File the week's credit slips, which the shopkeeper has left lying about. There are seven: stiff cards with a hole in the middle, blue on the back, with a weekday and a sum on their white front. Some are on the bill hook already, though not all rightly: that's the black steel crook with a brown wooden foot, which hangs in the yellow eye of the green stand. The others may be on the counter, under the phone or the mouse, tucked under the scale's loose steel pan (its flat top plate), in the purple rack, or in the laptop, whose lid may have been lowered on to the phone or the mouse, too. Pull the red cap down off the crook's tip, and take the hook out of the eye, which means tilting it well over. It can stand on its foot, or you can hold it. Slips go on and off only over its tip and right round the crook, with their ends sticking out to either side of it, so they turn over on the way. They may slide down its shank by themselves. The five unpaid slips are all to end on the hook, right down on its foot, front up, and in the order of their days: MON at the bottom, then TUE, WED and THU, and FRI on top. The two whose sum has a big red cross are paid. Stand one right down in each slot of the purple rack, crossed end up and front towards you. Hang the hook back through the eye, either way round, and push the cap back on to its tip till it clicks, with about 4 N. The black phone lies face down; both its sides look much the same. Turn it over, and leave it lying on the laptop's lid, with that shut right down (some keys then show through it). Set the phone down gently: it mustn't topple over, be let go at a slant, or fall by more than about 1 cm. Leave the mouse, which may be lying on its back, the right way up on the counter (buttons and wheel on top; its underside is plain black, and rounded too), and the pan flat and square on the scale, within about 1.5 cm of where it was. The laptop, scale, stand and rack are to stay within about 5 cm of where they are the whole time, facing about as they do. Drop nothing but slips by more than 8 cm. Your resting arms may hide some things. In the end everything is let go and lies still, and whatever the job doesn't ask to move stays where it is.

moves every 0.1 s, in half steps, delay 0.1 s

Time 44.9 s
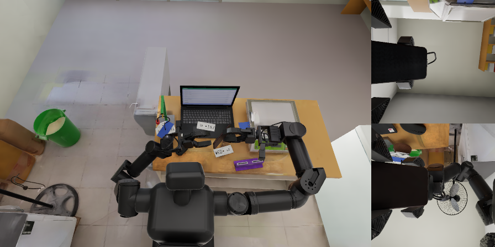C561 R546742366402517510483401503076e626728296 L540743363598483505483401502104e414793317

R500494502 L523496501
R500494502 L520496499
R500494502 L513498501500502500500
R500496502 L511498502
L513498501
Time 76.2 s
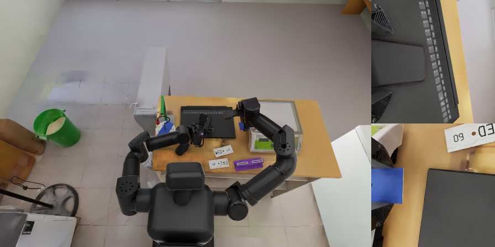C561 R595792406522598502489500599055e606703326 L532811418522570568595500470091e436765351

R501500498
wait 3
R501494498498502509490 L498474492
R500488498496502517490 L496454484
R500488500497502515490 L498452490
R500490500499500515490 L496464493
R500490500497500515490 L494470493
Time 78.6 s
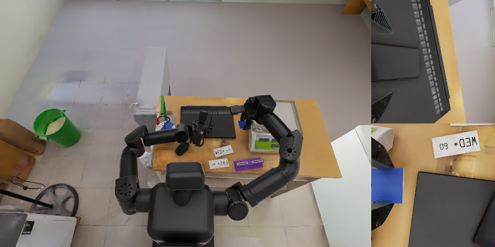C561 R592787405499600499489501599055e610706323 L530798414522570568595500470091e432756355

R496498501
R496496501
R496496501
R496498501
R496498501
R496496501
R496496501
R496498501
R496498501
R496496501
R496496501
R496498501
R496498501
R496496501
R496496501
R496498501
R496498501
R496496501
R496496501
R496498501
R484496500 L501472477493500479491
R473496498 L501444454487500456491
R467496498 L496424441485500440493
R467496500 L493420430482500432500
R465496500 L490424426479500429500
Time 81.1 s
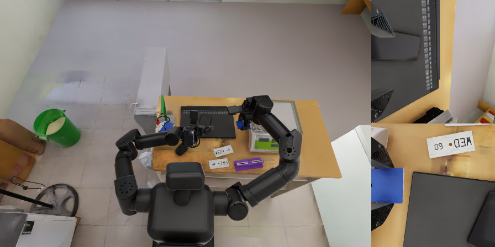C561 R588788404499600499490501599055e609705323 L532785405546564562589465470082e420761350

R465494500 L490434426479500431500
R467494500 L490454424479498431500
R467494500500498502490 L492468424479500431500e454588394
R454494499499500504490 L491490422477500431500e461588380
R443494495499502504490 L490500424475500432500
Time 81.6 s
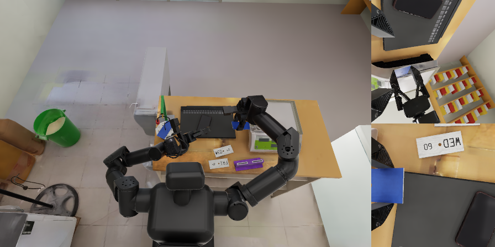C561 R580787404497600499490501599055e608704324 L532766386579529554546414479082e404778330

R451486491489522521490 L493510421473502432500
R461478485476540539490 L496510425475500432500
R477476491474550545490 L520516462482500459500e529552423
R479478491472550548490 L545520497488502484500e556542476
R481476490472550548490 L530498513496498493500
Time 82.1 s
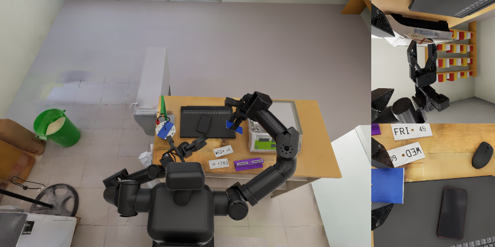C561 R569782400467594488516519597055e607707326 L534765372586495551498400494082e402792306

R481476490472552548490 L512498505
R481476488472552548490
R483476488472550546490
R483476490470550546490
R483476490471550548490
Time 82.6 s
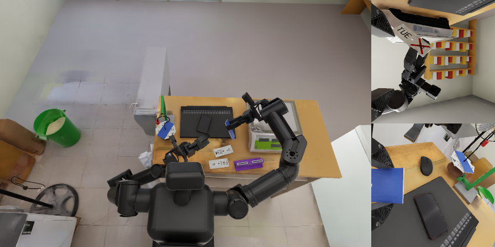C561 R563775397425566492541555573055e613714321 L536764374586493551495400495082e407794306

R485478487472550548490
R484478485472550548490
R482476486471550548490
R484478483471550548490
R485480481471548548490
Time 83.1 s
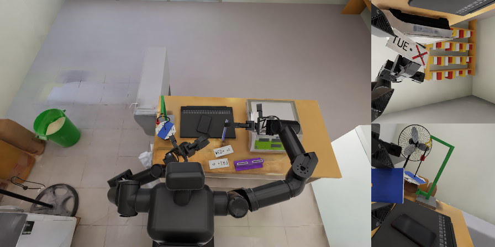C561 R557768395406528522534587535055e622723306 L536765374586493551495400495082e407794306

R485482481471548548490
R486488483474540539490
R485490481479532532490
R489494488490516519490
R494502491497502505490
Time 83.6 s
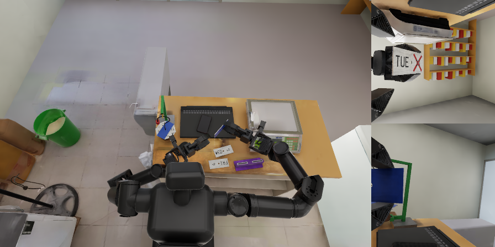C561 R554763392415503552508599507055e627732285 L536765374585493551496400495082e407794306

hold
hold
hold
hold
hold
hold
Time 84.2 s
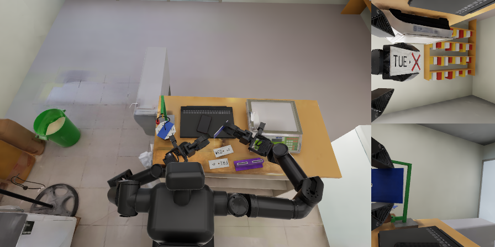C561 R554763392415503553507600506055e627732283 L536765374585494551496400495082e407795306

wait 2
L516500508500500498500
L528500514499498496500
L526496512
L521494511
L519496512
L517496510
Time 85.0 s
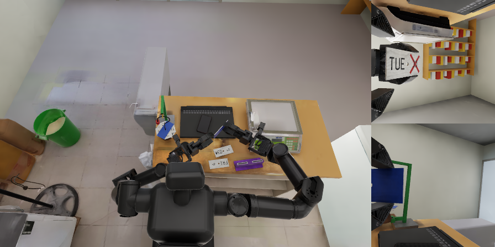C561 R554763392415503553507600506055e627732284 L542765376585493552494400496082e413796308

L512496507
L510494508
L510496508
L511496510
L513496509
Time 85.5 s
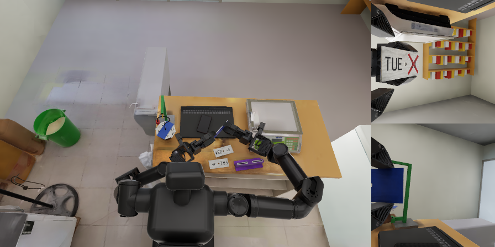C561 R554763392415503553507600506055e627732284 L545765378585493552494400496082e416797310

L510494506
L505496503500500498462
L500496502500500500462
L500498502500500500470
L500498500500500500488e505504495
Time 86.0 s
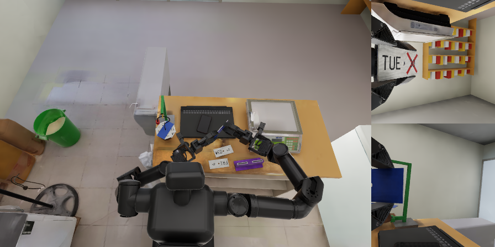C561 R554763392415503553507600506055e627732284 L546765379585493552494400496056e418797311

L500498500500500500489
L500498500500500500489
L500498500500500500489
hold
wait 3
R500500498500500500522
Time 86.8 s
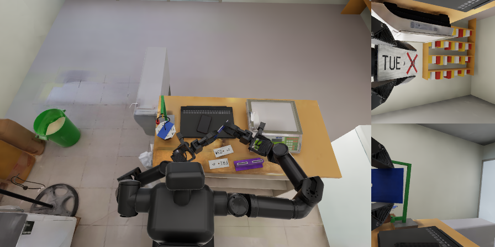C561 R554763392415503553507600506055e627732284 L546765379585493552494400496056e419798310

R500500498500500500522
R502500500500500500518
R504502501500502500507
R505502503
R504502501
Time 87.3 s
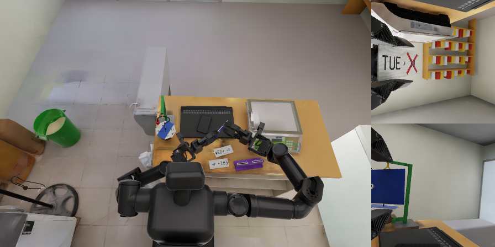C561 R553763392415502552506600506076e627732283 L546765379585493552494400496056e419798310

R504502501
R505502503
R534502486
R562502467
R543500448519498483506 L488502501527502510490
R503498436540492468506 L477504499554506520490
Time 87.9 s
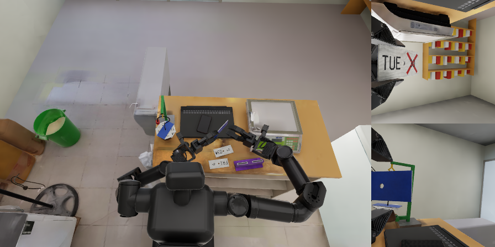C561 R559763386414504551509599508077e627733278 L546764379585491552495400492056e417797311

R463488433550488461505 L468516506567506531490
R446488437555488456500 L468514506572508534490
R448486449557484455500 L466510506572508534490
R460488462557484455500 L465510508574506534490e451460520
R476490479557486453500 L465510507573508532490e460464514
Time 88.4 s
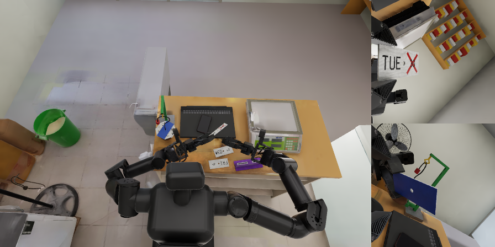C561 R550764370412517544541574554082e625738262 L540765377592485537515426434056e403786318

R489492488557486453500 L463510509571508530490
R495492497557486455500 L465508510573506532490
R498494499555484456500 L467508508573506532490
R498496499555484454500 L466508504572508532490
R500496498557486453500 L465506507573508532490
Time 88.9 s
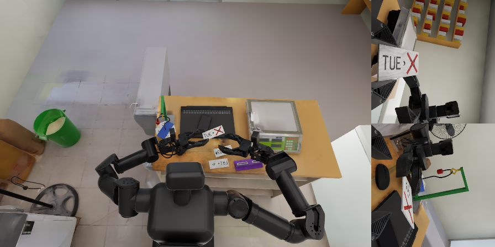C561 R547763368416532544551514585082e623741257 L532767377598493521520490403056e394777322

R497496497555486456500 L465504508573508530490e478474503
R497498497555486456500 L466506506573508530490e479478499
R497498497555484454500 L466504506573506528490
R497498497553484454500 L466506506573508530490
R498500499553486456500 L470504505560506527490
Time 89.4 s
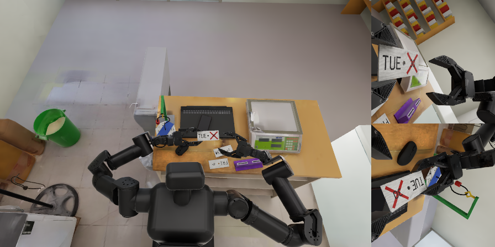C561 R547763368427542553529449581082e621743253 L524769377599509513506558419056e388769323

R498502499553486456500 L475502506550504521490
R480514513533490474500e507488511 L485500499528504512490
R463522527514496490500e521476542 L494500501507502504490
R473522517503498495500 Le501506498
R490512500 Le503508495
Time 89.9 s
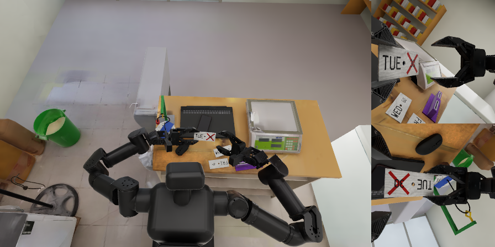C561 R543765372433542561506421561082e622742254 L520769378598517514495579439056e385764324

R502504500
R502504501
hold
hold
hold
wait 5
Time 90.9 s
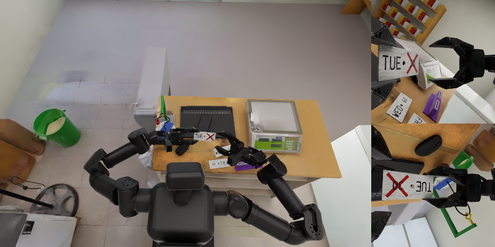C561 R542766372433543561506421561082e623742256 L520769378598517514495579439056e385765323

R490510511498502500500
R482518521499504502500
R478518518
R482516511
R486512510500502500500
R488510511
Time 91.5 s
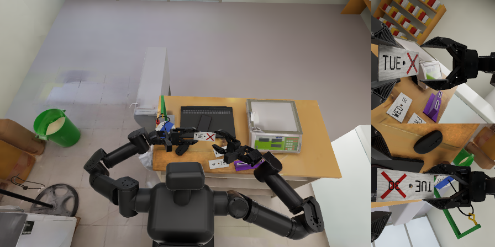C561 R538769376434542562508422561082e624740262 L520769378598517514495579439056e385765323

R487506507
R489506507
R491506506
R493504506
R494504508
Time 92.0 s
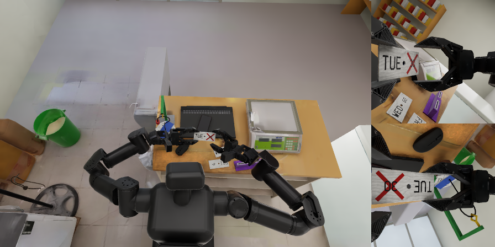C561 R536771378434542562508422562082e626739266 L520769378598517514495579439055e385765323

R496502507
R499500502500500500462
R500500502500500500462
R500500502498500500470
R500498500498500500487
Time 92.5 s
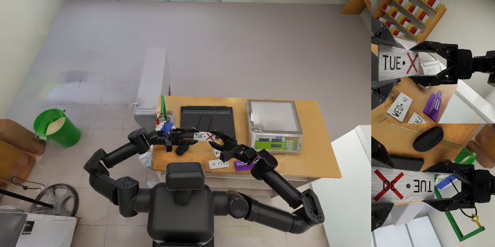C561 R535771379434542562508422562056e626738267 L519770378597518514494579439055e385765323

R500498498500500500490
R500498498500500500490
R500498498500500500490
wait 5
L500500500500500500521
L500500500500500500521
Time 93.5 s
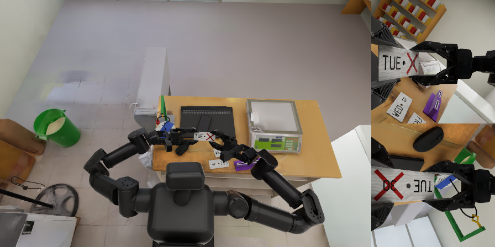C561 R535771379434543562508422562056e626738267 L520769378598517514494579439057e385765323

L500502500498500500517
L500502500498500500507
hold
hold
hold
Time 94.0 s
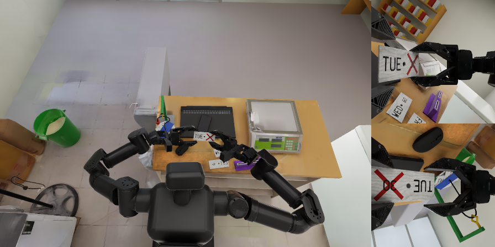C561 R535771379434543562508422562056e626738266 L520769378598517514495579438075e384764322

hold
L468494493
L438488490
R533500492526494488490 L409492499492488500465
R565500480549490474490 L400498502479478499465
R590510472556492468490 L387504503464462496473
R593508469561488465490 L377508509452450495490
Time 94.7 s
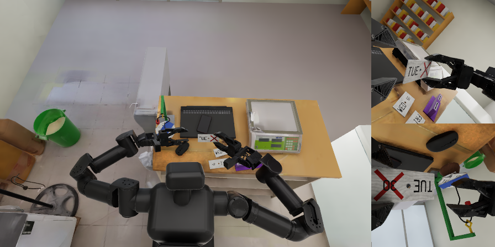C561 R543770376435534568493408540056e623741257 L502765378596516523505571430047e373753311

R602508469558488457490 L373512504448450498500
R608506470552488450490 L372512506448450498500
R610498471546486442490 L372508508448450498500
R613498473540486437490 L375506512450450498500
R614494470531488431490 L388484531452450497500e529366440
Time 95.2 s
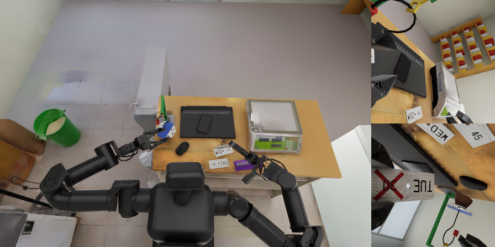C561 R568772367437529572448415489056e615746242 L470766381580528553546529416041e365719288

R614492470521492427490 L400468547452450497500e535392457
R612490469510498423490 L432468543465462500500
R609492467500502422490 L456464537475474500500
R607496466491506422490 L477474524490488500500
R603496467487510423490 L492488510
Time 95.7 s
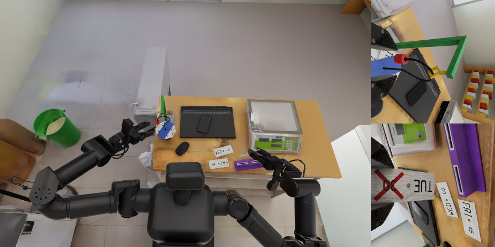C561 R598773358464558573407468480056e612745238 L452759390560547565573499432041e370699280

R567516478489508447490
R532534488493504471490e492482483
R511530493497500488490e492488485
R501514494
R499504496
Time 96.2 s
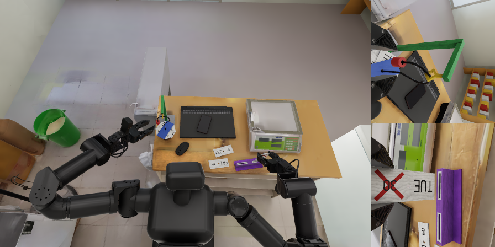C561 R610777354489570571401500485056e612740235 L451759391560547565574500432041e370699280

hold
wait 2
R500506502
R501510504500502498490
R499512504
R497510503
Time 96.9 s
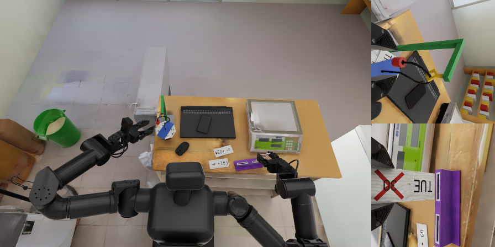C561 R610778354490570571401500486056e612740235 L451759391560547565574500432041e370699280

R499510504
R501510504
R499512504
R499508502
R499508502
